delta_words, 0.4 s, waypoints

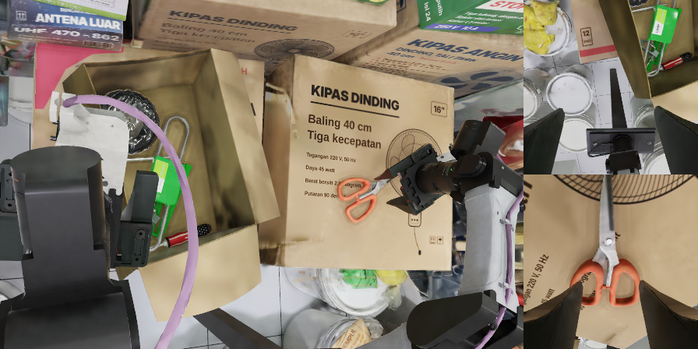R 581 777 64, 10 99 7, 51 0 -86, 53. L -2 550 2, 4 88 47, 100 -1 -6, 87. Camera 851, 36 93 10, 93 -36 0

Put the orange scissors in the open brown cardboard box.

R right 11 down 53 away 10 tipaway 2 cw 2 tipright 2 close 1
